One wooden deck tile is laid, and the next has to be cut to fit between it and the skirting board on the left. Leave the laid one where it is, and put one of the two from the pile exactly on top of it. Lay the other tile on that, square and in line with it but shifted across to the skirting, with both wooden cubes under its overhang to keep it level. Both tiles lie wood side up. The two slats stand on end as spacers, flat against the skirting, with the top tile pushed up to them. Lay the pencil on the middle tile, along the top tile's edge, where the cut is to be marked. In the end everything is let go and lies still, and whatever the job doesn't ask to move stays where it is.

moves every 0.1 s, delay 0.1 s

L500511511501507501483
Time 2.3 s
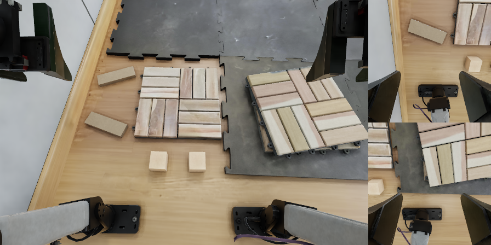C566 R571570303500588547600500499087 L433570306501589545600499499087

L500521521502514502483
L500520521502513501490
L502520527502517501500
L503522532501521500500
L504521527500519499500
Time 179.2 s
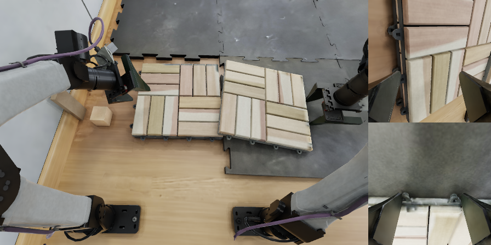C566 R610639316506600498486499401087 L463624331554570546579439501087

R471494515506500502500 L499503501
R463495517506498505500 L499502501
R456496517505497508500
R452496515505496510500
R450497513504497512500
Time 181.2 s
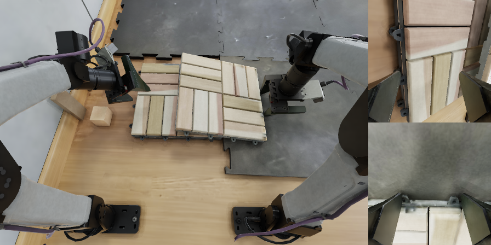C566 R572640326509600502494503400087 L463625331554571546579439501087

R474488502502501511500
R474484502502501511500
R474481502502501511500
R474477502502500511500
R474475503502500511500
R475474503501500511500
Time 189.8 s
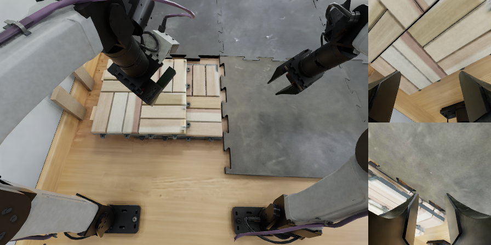C566 R575620331490595529555530422039 L473604318511595527574510433087

R556491475505484488500 L528506507493520501500
R556491475505484488500 L527506507493520501500
R556492476504484488500 L527507506493520501500
R556493477504484488500 L527507505493521501500
R555493479503484488500 L528508505493521500500
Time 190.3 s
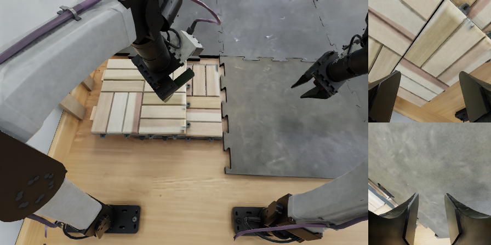C566 R593620327492593536569531435039 L484606323515596522556510418087

R557495481504485487500 L528508505493521500500
R557496481503485487500 L527509505493521500500
R556496480503485488500 L527509504493521500500
R557495481503485487500 L527510503492521500500
R556494480503485487500 L527510503492521500500
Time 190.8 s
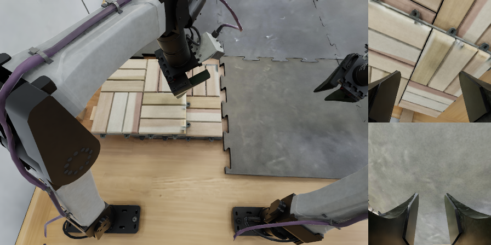C566 R612620325495590543581529449039 L496608329520597516535508407087

R555494479503486487500 L527511502492521500500
R555494479503486487500 L526513501492521500500
R555495479502486488500 L525515500492522501500
R554495479502486488500 L525516500492521501500
R553495478502486488500 L516524496492517505500
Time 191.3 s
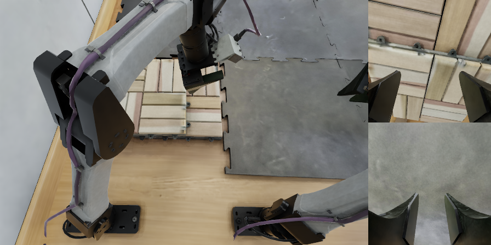C566 R631621324498587550591522465039 L508611334523597510512507401087

R550495475501486488500 L508531492491512509500
R549495474500487488500 L501535489491508513500
R548496473500487489500 L498526493493505511500
R546497472499487490500 L494516494495503509500
R545498471499488491500 L491507495496501506500
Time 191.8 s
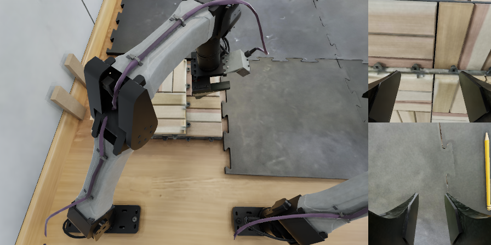C566 R651621324502582557597511480039 L514620333518598503500503400087

R543501472498489492500 L491504496497501505500
R538503473497490493500 L492504496497501504500
R531504474497492494500 L492504496497501504500
R521503474496494497500 L493504496497501503500
R515504475495496499500 L495504497497501503500
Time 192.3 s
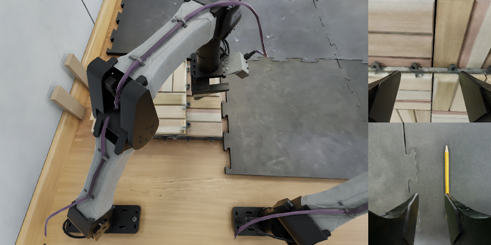C566 R668623323504579561600500492039 L513620333515599502499502400087

R514504477495498499500 L497504499
R511506476494499501500 L498504499
R509506475494500501500 L498503499
R509505475494501501500
R508504474494501502500
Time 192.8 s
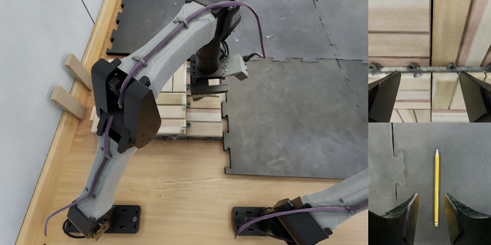C566 R672627324504578562600498497039 L512621332513599500498500400087

R510502475494502501500
R509503474494502501500
R506503472493502502500
R505501472494502502500
R504499472494502501500
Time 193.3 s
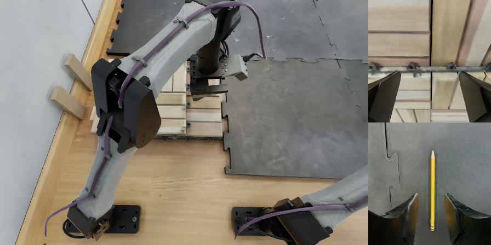C566 R675629325504578562600498497039 L512621332513599500498500400087

R502498471494502502500
R502498472494501502500
R502498472494501501500
R502497475494502501500
R500499483495501501500
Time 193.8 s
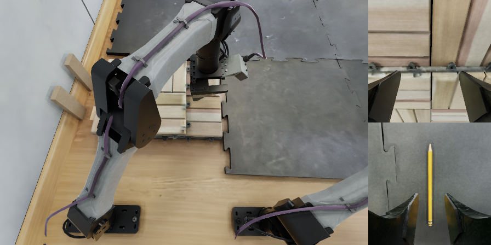C566 R676629322503579561600499496039 L512621332513599500498500400087

R497498490496501501500
R497496497
R500495500
R501494501
R502494501
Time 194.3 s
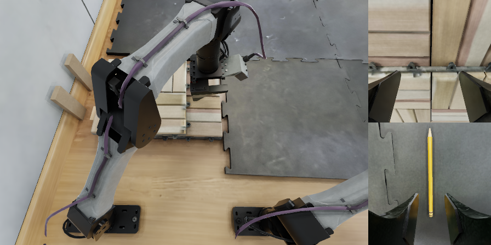C566 R675630318502582558600501495039 L512621332513599500498500400087

R502493502
R502493502
R502493502
R501494501
R501496501
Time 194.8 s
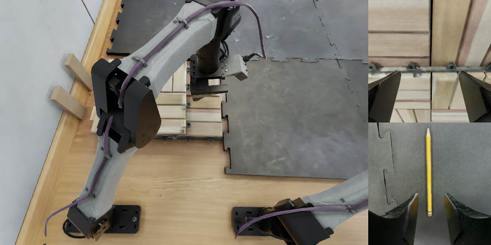C566 R676629318503582558600500495039 L512621332513599500498500400087

R500497501
R499497500
R499497500
R499497500
R499498500
hold
R499502500
R499503500
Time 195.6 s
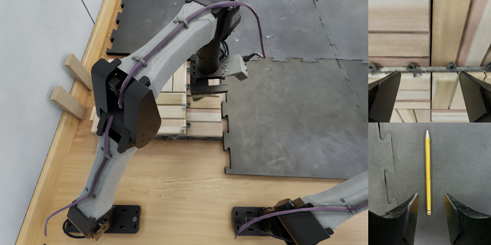C566 R676628318504581558600499495039 L512621332513599500498500400087

R499503500
R499505501500500500500 L499507500500500502500
R499507502 L498513500500500504500
R500508504500500498500 L497517501501500505500
R505504508501499495500 L497518504502499505500
R506501510501499494500 L495512505503500503500
R508500512502499493500 L493506506504500502500
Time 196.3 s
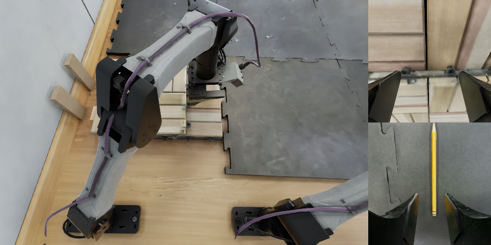C566 R674631317502583556600501495039 L509627331507600497498497400087

R506502511501500494500 L490500505504500500500
R506503509501500494500 L489492507505500498500
R507503510501500494500 L485489507505500498500
R507502510501500494500 L479488507504500498500
R507502510501500494500 L474488507504499499500
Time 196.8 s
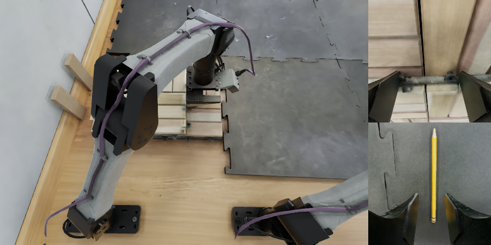C566 R674633319504582556600498496039 L507631330506600497497497400087

R506503509501500494500 L469489507503500500500
R506503509501500494500 L465488507503500502500
R507502510501501494500 L462489506502500503500
R508501509502501494500 L460489506502499503500
R507500508502501495500 L459489506502499504500
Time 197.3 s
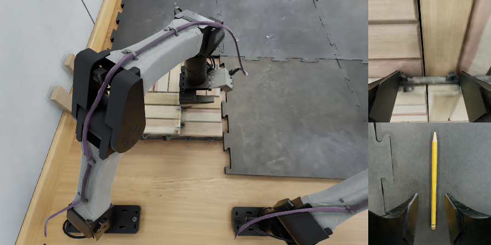C566 R674636321505583556600495497039 L503631330510599498495498400086

R506500506501501496500 L459489505502499504500
R507499506501501496500 L461489504502499505500
R506500505501500496500 L463489504503499505500
R505501505501500497500 L465489504503499505500
R505503505501500497500 L465489504503499505500
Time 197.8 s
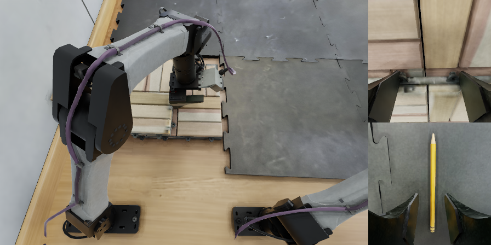C566 R674637321507582556600494497039 L496631331511599497494498400086

R505503505501500497500 L464489504502498505500
R505504505501500497500 L464488503502497507500
R504505505 L463489502502497509500
R504505505 L463488501501497510500
R504505505 L462488500501496512500
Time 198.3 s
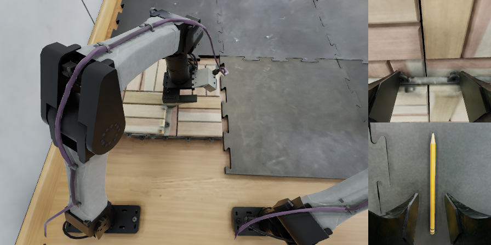C566 R675638321507582556600494497039 L492631331510599498494498400086

R505503505501500497500 L461488499501496512500
R505505505501500497500 L462488498500496512500
R505505505501500497500 L466487496500497511500
R505505505501500497500 L467487496500497511500
R505505505 L469487495500497510500
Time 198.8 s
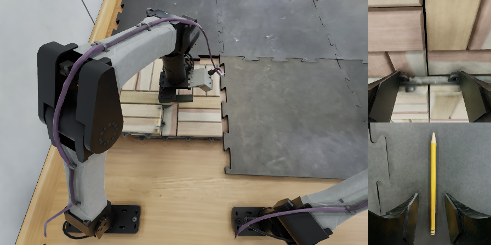C566 R674638321507582556600494497039 L488631332506600499495499400086

R505505505 L469487496500497510500
R505505505 L469487496500497510500
R505505505 L469487496500497510500
R504505505 L473487496500497508500
R503505504 L478488497500498507500
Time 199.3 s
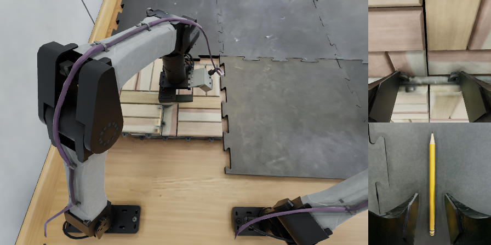C566 R675638321508582557600493496039 L488631332506600499495499400086

R503505504 L481488497500498506500
R502505503 L481488497500498506500
R500505502 L484488497500498505500
R497506497 L487488498501499503500
R498506495499501503500 L490488498
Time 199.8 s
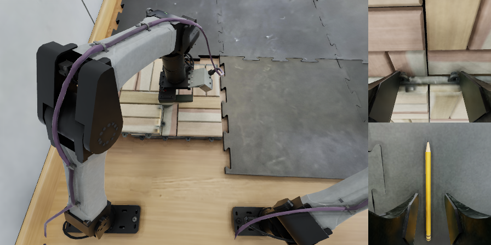C566 R676638324511581558599489497039 L488631332507600499495499400086

R498505495499500503500 L493489498501499501500
R497505495499500503500 L493488499
R497505496499500503500 L492489499
R496505497499500503500 L492489498
R496505497499500503500 L492488499
R496505497 L492488498
R497505498 L492489498
R497504498 L493489498
R497504498 L493490499
R498504498 L493493499
R498504498 L493495499
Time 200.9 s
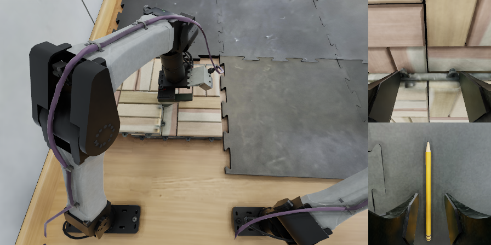C566 R676638324511581558599489497038 L488629332508600500495500400086

R497504498 L493496499
R498504498 L493496499
R498504499 L494496499
R498504498 L494496499
R498504498 L494496499
R498503498 L494496499
R498503499 L494496499
R498503499 L494496499
R498503499 L494496499
R498503498 L494497499
R498504499499500501462 L503495499502500502500
R498506498499500501462 L513494499505500500500
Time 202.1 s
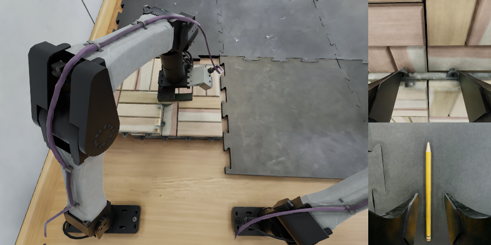C566 R676638324510581558599490497038 L488629332508600500495500400086

R504504499498501498482 L519484497505499500500
R511503499499501494500 L525477496505500499500
R512503499499501494495 L525467494504500498500
R512503499499501494495 L525460494504500496500
R511503499499501494495 L529462495505501492500
